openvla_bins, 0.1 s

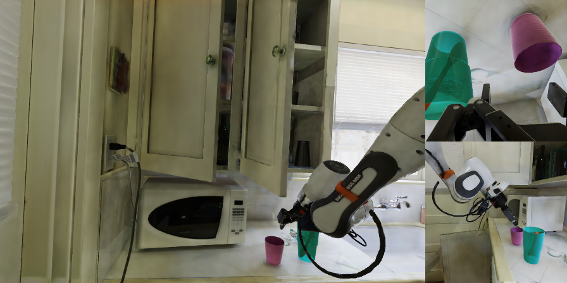R 303 338 797, -16 78 60, -99 -16 -5, 67. Camera 476, 5 -100 0

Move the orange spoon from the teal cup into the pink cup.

140 122 133 116 152 135 150
